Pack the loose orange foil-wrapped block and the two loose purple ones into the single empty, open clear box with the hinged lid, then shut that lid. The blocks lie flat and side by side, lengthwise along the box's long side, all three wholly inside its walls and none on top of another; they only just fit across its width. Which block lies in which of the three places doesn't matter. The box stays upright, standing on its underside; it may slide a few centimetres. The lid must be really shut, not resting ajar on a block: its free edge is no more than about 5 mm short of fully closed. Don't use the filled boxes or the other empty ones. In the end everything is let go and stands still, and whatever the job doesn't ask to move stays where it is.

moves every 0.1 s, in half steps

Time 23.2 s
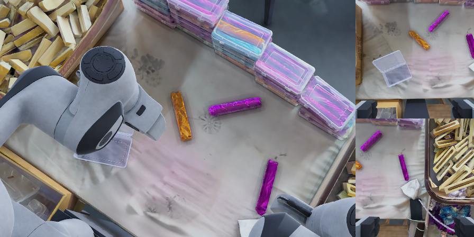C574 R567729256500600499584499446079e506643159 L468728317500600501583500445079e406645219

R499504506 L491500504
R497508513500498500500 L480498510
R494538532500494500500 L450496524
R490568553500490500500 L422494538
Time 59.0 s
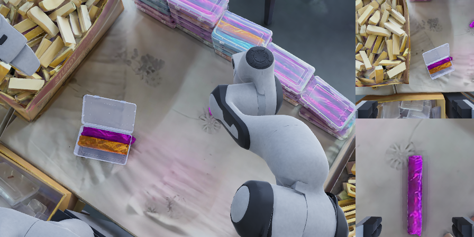C574 R548814360500600500478500598075e549699260 L401722350501600501583500445078e409640234

R486554493500500500491
R480584492500500500491
R481606496500500502495
R484620503502500502495
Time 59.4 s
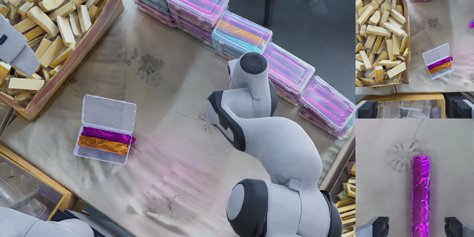C574 R546823357501600497478503598060e547704262 L401722350501600501583500445078e409640234

R492604512507502503492
R497586517507502503495
R500554518509502502508
R502530520509500502500
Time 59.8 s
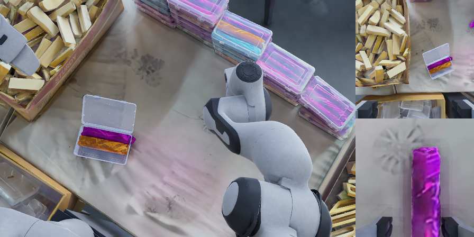C574 R545835356501600497479503598052e546713263 L401722350501600501583500445078e409640234

R502514520508500500500
R501506516506500501500
R499506515506500501495
R498508511505500503495
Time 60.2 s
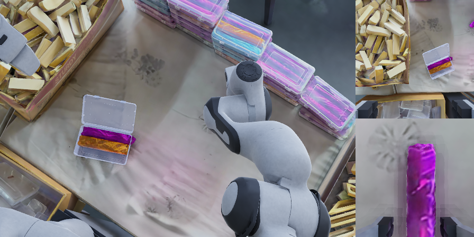C574 R545835358501600498479502598046e546714264 L401722350501600501583500445078e409640234

R498510509505500503491
R499510504502500502491
R498508502502500502495
R498502502500500502491
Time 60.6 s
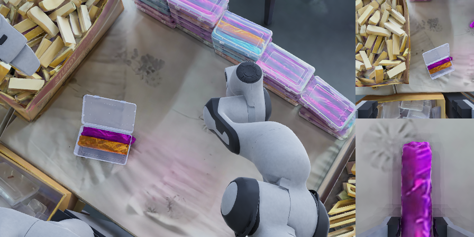C574 R545836358501600500479500598033e546715264 L401722350501600501583500445078e409640234

R500500500500498502491
R500498500500498500491
R500498500500498500491
R500498500500498500495
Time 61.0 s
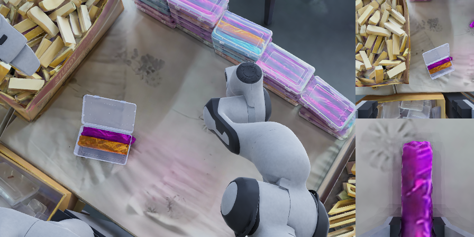C574 R545836358501600500479500598030e546716264 L401722350501600501583500445078e409640234

R500498500500498500495
R500498500500500500495
R500498500500500500506
hold
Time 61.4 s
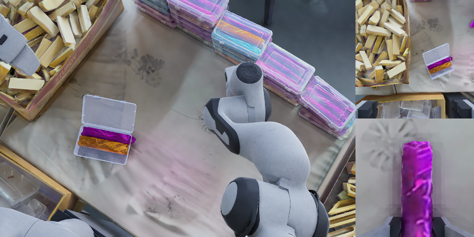C574 R545836358501600500479500598030e546716264 L401722350501600501583500445078e409640234

hold
R500480500
R500460500
R497418496
R493378493
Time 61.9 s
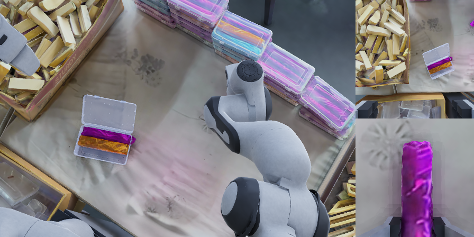C574 R545833360501600502479499598030e546713263 L401722350501600501583500445078e409640234

R473346479
R458328462496502503500
R426350438495508503500
R400378418494512501500
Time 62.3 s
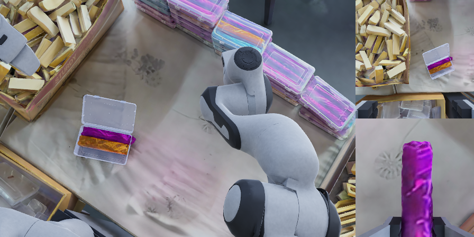C574 R539812362500600505478495597030e545698261 L401722350501600501583500445078e409640234

R365424399496516501500
R339458390500518500500
R320480386504520499500
R313488385505522497500
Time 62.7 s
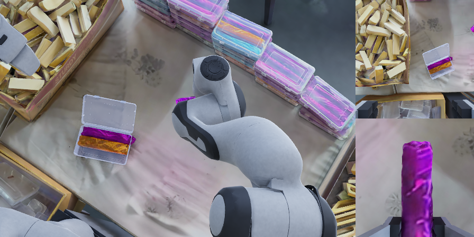C574 R518806354498600506484494598030e539686259 L401722350501600501583500445078e409640234

R318488386509524496500
R325482391511526494500
R330480396511526494500
R335476399513528493500
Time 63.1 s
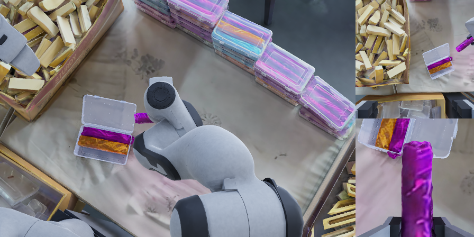C574 R483808339499599512494488599030e520680257 L401722350501600501583500445078e409640234

R335476403513528495500
R336478405513528495500
R346480413513528495500
R355482421513526495500
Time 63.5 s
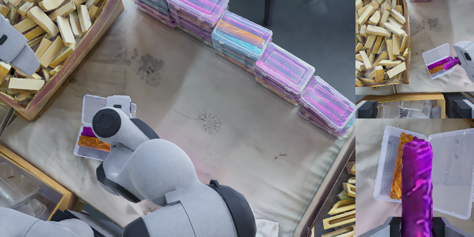C574 R454807326501598518505482598030e501677252 L401722350501600501583500445078e409640234

R383490436513524495500
R406498448514522497500
R440522467512520498500
R464544483510518498500
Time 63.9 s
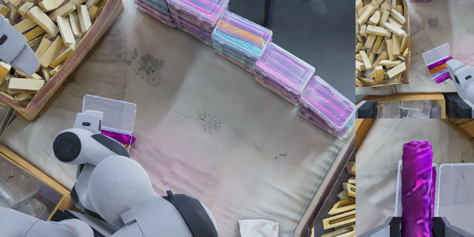C574 R437807317504597523513477597030e488677247 L401722350501600501583500445078e409640234

R489568496508514498500
R503586505504510499500
R508590509504508499500
R508588511502506500500
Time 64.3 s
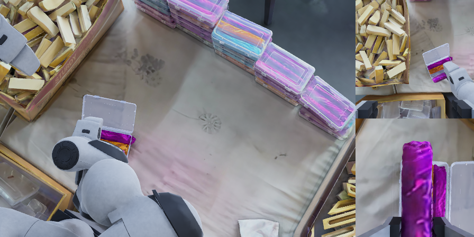C574 R436818316505597524515476596030e483684248 L401722350501600501583500445078e409640234

R504564511504506501500
R502540510504506501500
R500518508504506499500
R500504508
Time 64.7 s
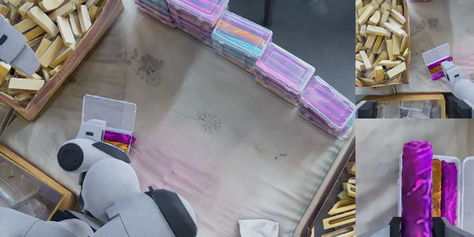C574 R436825317505597524516476596030e481690250 L401722350501600501583500445078e409640234

R501498506
R505498503
R507500503
R508500500
